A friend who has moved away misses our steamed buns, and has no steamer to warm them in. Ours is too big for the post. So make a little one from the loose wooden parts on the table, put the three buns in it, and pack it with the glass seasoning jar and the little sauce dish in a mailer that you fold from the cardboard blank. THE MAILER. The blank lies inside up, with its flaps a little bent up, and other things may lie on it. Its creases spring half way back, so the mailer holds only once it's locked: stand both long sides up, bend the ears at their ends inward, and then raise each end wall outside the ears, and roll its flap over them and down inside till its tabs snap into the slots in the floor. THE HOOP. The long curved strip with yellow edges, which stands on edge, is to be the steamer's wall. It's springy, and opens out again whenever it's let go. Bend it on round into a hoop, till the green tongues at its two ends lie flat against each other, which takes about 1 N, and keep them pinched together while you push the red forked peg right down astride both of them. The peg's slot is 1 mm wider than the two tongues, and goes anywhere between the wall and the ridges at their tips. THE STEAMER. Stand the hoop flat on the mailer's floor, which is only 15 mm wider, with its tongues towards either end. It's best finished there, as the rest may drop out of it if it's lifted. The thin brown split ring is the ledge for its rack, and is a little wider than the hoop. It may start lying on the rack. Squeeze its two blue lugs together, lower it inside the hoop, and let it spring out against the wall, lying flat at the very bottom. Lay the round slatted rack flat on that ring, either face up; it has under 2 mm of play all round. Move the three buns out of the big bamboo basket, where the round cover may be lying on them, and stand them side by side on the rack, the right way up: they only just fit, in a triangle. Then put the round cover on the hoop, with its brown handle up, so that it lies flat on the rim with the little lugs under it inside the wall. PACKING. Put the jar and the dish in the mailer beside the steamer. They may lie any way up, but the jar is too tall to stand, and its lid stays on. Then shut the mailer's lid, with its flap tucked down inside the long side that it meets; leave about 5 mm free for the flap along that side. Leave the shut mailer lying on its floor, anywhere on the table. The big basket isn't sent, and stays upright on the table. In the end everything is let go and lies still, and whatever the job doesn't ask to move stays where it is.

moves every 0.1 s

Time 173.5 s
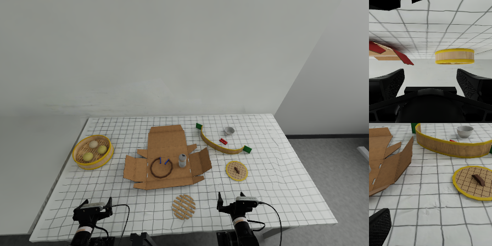C546 R558698325499541591600497502100 L401703319494540592400501493100

R491498500492495500482 L509499499491505499482
R482497500485490499482 L519497498483511498482
R473496507479485498481 L528495503476516498473
R469496513476482496489 L533494509473518498481
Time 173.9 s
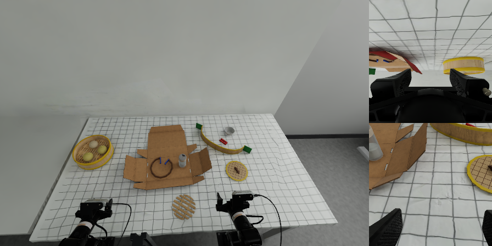C546 R552698326490557582599498514075 L407704318505558581400502505069

R464498520476481495495 L538496515472519500473
R461499524477481494500 L543497518472520501481
R457500532480483493500 L551497521473520502473
R454500537481484493500 L556498524473519503481
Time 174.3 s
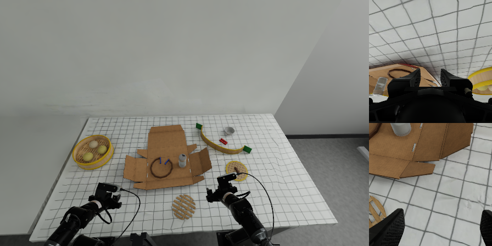C546 R538698333479577560593498535073 L420703322519582554404505527034

R452501547485488494500 L557499530475514505491
R451502554487489494500 L556502535477510507500
R450503559491491495500 L550507546479502507500
R450504562493492496500 L543512556481496508500
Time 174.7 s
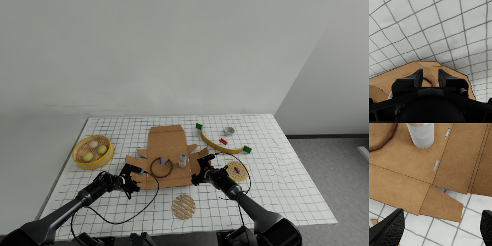C546 R522700351479587544589498546073 L437704334517595527406507534029

R452502559497494498500 L533514566485490507500
R455503556498495499500 L527517571487487507500
R464507545499496499500 L522519570491487505500
R473510535498497499500 L518519568494488504500
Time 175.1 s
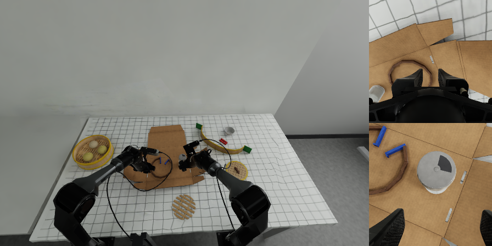C546 R507702369478588541586498551073 L447710357508599515403505522029

R485508519 L512519554496491503500
R493504508 L508519541496493502500
R498500502 L503512522497495502500
R499498501 L501505510498497501500
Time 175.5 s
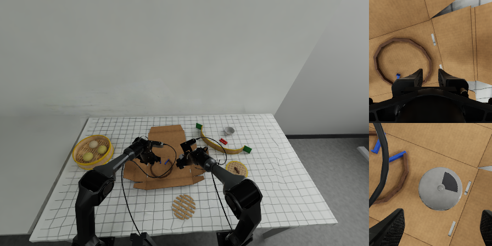C546 R505704372478589540586498551073 L450716370505599511401503516029

R499498501 L499500503
R499498501 L499497503
R499498501 L499497503
L499497503
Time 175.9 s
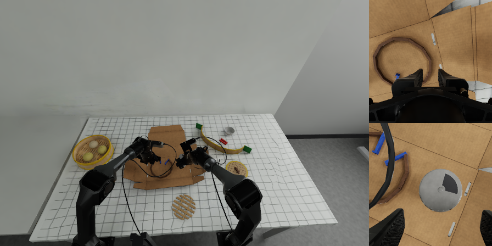C546 R505704373478589540585498552073 L450716370505599511401503515029

L500498502
hold
hold
hold
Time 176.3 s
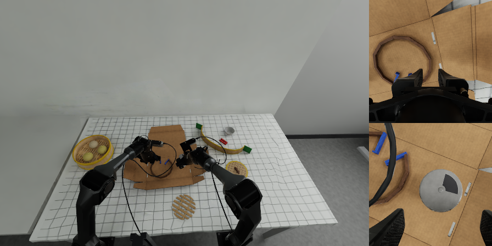C546 R504704372478589540585498552073 L450715370505599511401503514029

hold
R498505503 L500513501
R497510505 L500525501
R495517510 L500532501
R492521514502500501500 L501533502
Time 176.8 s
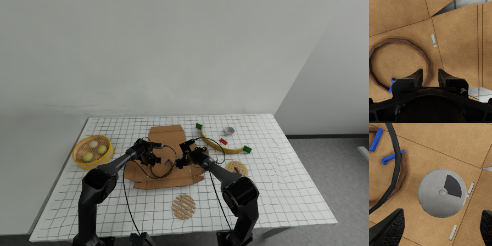C546 R504708374479590538585498552073 L450722370504599510401503514029

R491521516503500501500 L501521503
R491520515503500501500 L500510502
R492519515 L500502501
R493519515 L500499501
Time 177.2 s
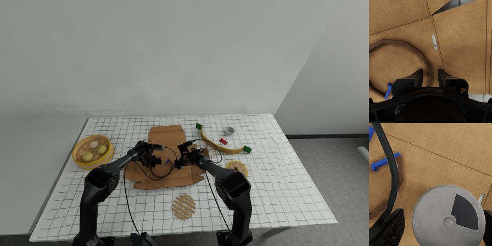C546 R501716377478590538585498553073 L450726370504599510401503514029

R495512512 L499499501502500500471
R498504508 L499499501502500500471
R499499505 L500500500501500500486
R500497504
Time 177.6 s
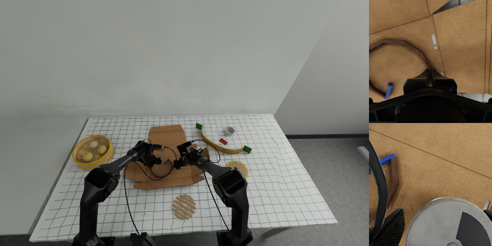C546 R500719379478590539585498553073 L450726371504599510401503514004

R500497504
R500497504
R501496502
R502494500
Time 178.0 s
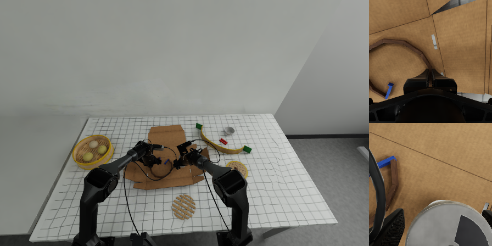C546 R500719379478589540585498552073 L450725371504599511401503514004

R501495499501500500460 L495480494502503499497
R501495499501500501460 L489461488503505498497
R501496499500500500468 L479447476506511497497
R501497499500500500482 L469443465507516497497
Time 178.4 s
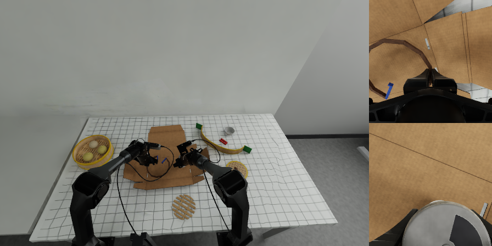C546 R500718379478589540585498552044 L445714366507598516402503521004

R499475495500498501482 L460451455508519498497
R498454492500497501482 L456457453510520498497
R484450472501491501490 L449470454511518500497
R470456455501487501490 L444480456511516501497
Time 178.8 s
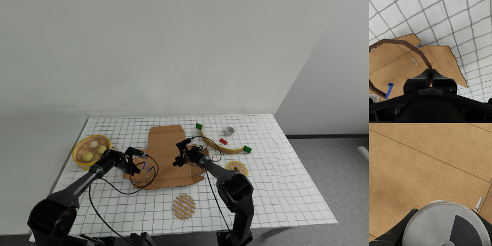C546 R498707375476589539582498557044 L428701350511596524409500541004

R460476438501482501490 L440490459511513504497
R458492429499481500490 L438496460511510505497
R459499428499480500490 L436509468507506507497
R459499430500480501490 L436519475502502507497
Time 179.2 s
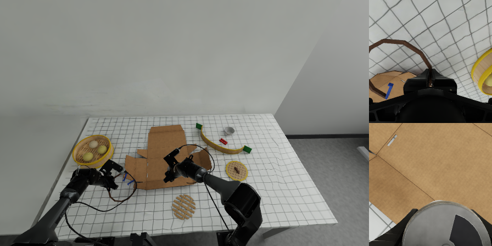C546 R484705351468590530567498574044 L405701336507595532413490548004

R458497432501479501490 L446537493493504505497
R458496433502480502490 L456550507486507502497
R460503436502482502490 L470552515484509499497
R462510440502483502490 L478548516485508498497
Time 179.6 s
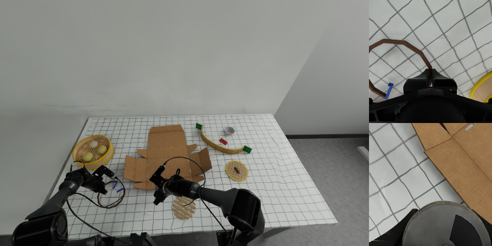C546 R471706329462590523548498588044 L390717335506599516417496555004

R473521459501487502490 L488537513490506497497
R483531476501490502490 L494532509493505497497
R492533491501494501490 L499519506497503498497
R496531497501496501490 L500508506
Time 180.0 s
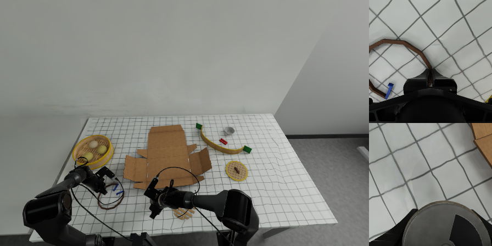C546 R467716320460590519538498592044 L388726337508599507420503559004

R497518499 L501500505
R497507500 L501499505
R497499501 L501499505500500498523
R499497500 L501499505500500498523
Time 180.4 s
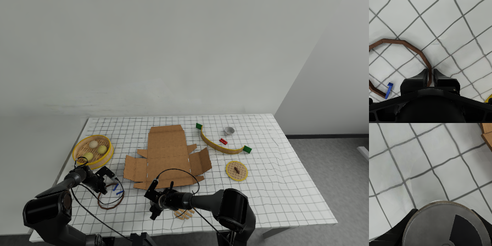C546 R466719320459589519537498593044 L387726337508599507420502560018

R499498500 L501500504500500499515
R499498500 L502500503
R499498500 L502500502
R499498500 L502500502
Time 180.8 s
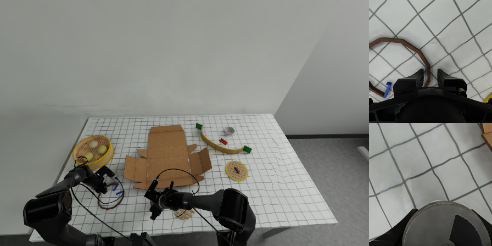C546 R466719320459589519537498593044 L387726338509599508420502560026

R499498500
R499498500
R499498500
R499498500
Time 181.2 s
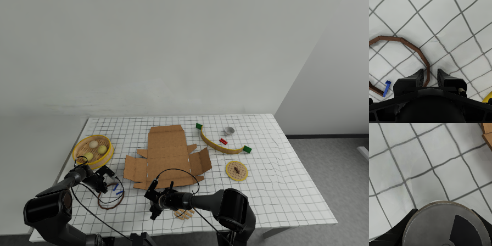C546 R466719320459589519537497593044 L387726338509599508419503559026

R499498501
R499498501
R499498500
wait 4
R500500500499501500520
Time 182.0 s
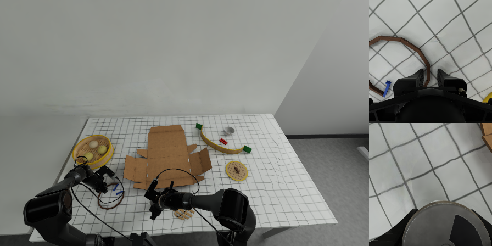C546 R466718320458589519537498593047 L387726338509599508419503559026

R500500500499501500520
R501501500500500500515
R503504499
R503504499
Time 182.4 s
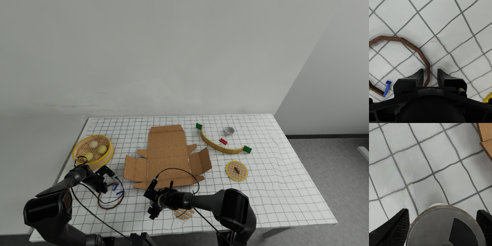C546 R465717321457588519537498593063 L387726338509599508419503559026

R503504499
R503504499
R502503499 L500494500
R501502500 L500487500
R503496499 L510471499506493501500
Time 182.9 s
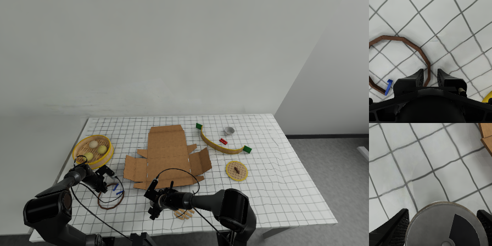C546 R466717320458589519537498593063 L388724338509599508419503559026

R506490497 L519457498512486502500
R515472493 L532458495517475499500
R524456489 L541467490519469496500
R539450493498506504500 L545478489518465490518
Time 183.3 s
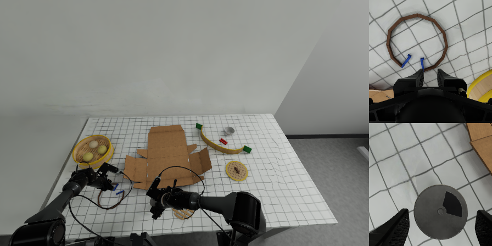C546 R470707319456588520538498593063 L401712336506596526407496537030

R550451497496511509500 L543483494518464485518
R561475513492523509500 L543490496515465480509
R567496526489531508500 L545494496512466477500
R569514535486538507482 L548500495507467475500
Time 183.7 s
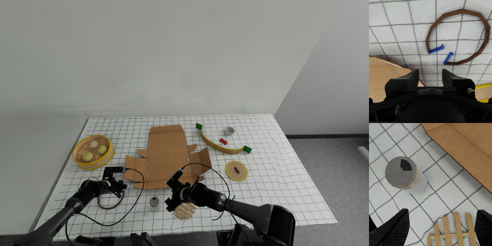C546 R490699323453585525561511578059 L419710334511590542401513499043

R567520538484542508482 L550505495503469473500
R565520540486544509490 L545507496500475476500
R564519541487545509500 L540508496498481480500
R561518539489542508500 L525506498498490489500
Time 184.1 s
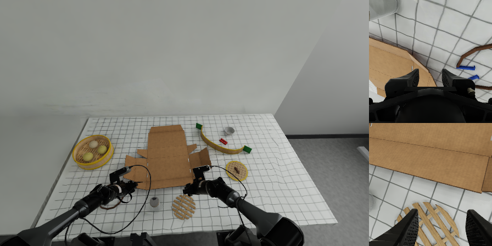C546 R512706335461586533590528534045 L436712333520587546411535473043

R558517537491539507500 L511504500500495495500
R548516530493531505500 L503502501
R540514524494524503500 L501500502
R524509514496513501500
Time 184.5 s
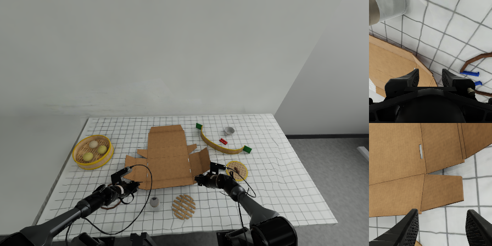C546 R526711344469587538594534499045 L437712333521586546412537470043

R511505507498506500500
R503502504
R501501504
R501501503
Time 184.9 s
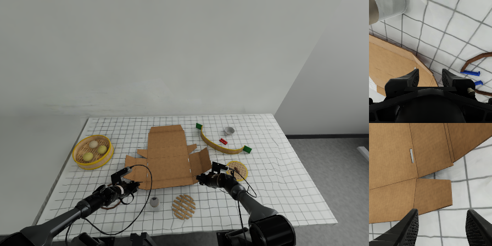C546 R528712345470588538594534496045 L437712333521586547412538471043

R501500503
R501500503
R501499502
hold
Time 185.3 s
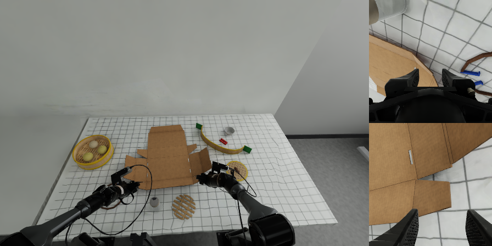C546 R528712345470588538594534495045 L437712333521586547412538471043

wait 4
R497508503 L502508504
R495515507 L504516509
R493520510 L506521512
R492522510 L506521513
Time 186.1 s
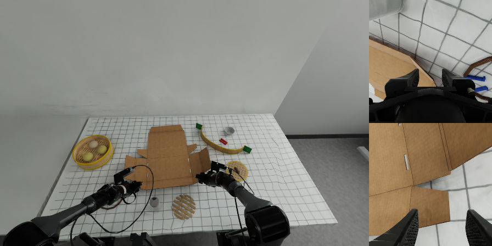C546 R527716348471588538594534494045 L439717335521586546412537471043

R487510507501498498500 L510508513500501501500
R482498505501497497500 L514495512500502502500
R480486506501496495500 L517483514500503505500
R480480508501495493500 L516477515500504507500
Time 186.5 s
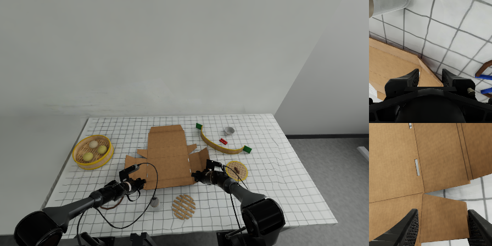C546 R522715352473588539595531497045 L443717339520587546410534473044

R478482505500493488500 L517479513499506512500
R475485502500491484500 L521481511499508515500
R473490499500489479500 L524486509498509520500
R473494497501488477500 L525490507498510523500
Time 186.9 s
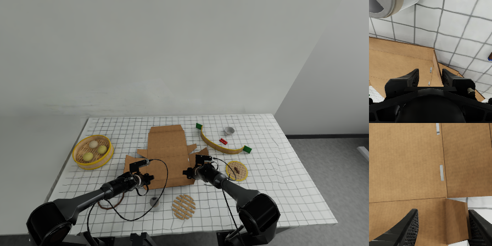C546 R514710353484591538599514508045 L450712343509590542403517483044

R497497498500495489500 L502493504499503510500
R521499501499503503500 L478494501501496496500
R529495504498506509500 L469490503501494491500
R524490505499504508500 L473486504501495491500
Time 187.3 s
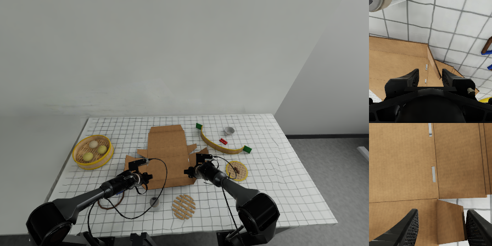C546 R518709355486592537599513506045 L445711344507590542403516481044

R512473511501501505500 L485467505504498492500
R505460516503499503500 L491451505506500493500
R497462537502497503500 L489452526504500494500
R494471554500496503500 L484461548502498495500
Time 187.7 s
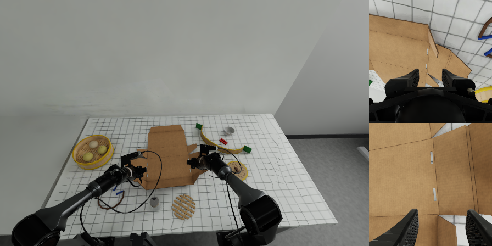C546 R519698365481590540598518506045 L442698350513587547405525481044

R491483566499493504500 L480477564499500495500
R490490568498491504500 L480490569497503496500
R490492569499488506500 L480496570498507495500
R490492569501487508500 L481497570499510493500
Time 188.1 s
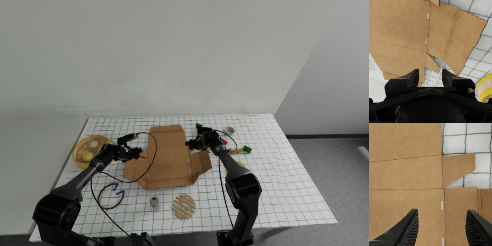C546 R516694390472588538596524515045 L434695373519587545406530482044

R500505562500488509500 L483506567500512491500
R509519555497489509500 L484516564500513491500
R518538532491492508500 L490533545497512491500
R522549513487494507500 L495545527494512492500
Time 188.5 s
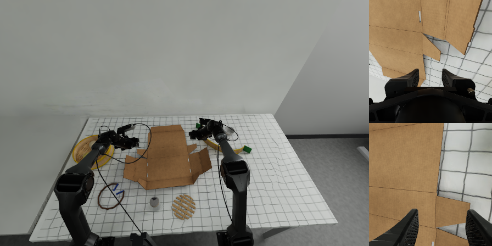C546 R519702408461587531592534522045 L428704392532586540408538492044

R514547500489496505500 L499543512494508494500
R505540497493497503500 L501536505497506496500
R498522497498498502500 L501517503500503497500
R496509498 L500503503
